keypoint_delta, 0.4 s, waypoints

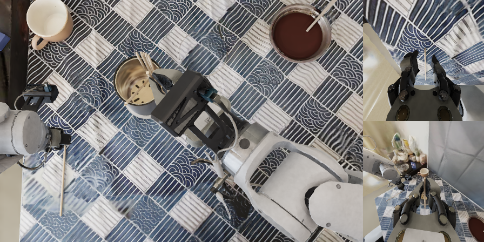R -49 480 113, -75 21 62, 64 0 77, 3. L -316 828 46, 0 100 0, 100 0 -2, 29. Camera 866, -2 99 11, 100 2 0

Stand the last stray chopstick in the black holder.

R500500500503500504497500497 L500528498493500501508500501
